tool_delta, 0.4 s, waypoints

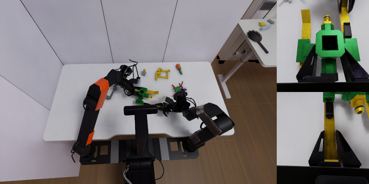R 124 867 377, -83 49 25, 29 2 96, 21. L 28 843 458, 77 59 -23, -27 -2 -96, 40. Camera 921, 1 87 49, 100 -1 0

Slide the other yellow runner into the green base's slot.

R503500506501501500479 L500500500500500500460
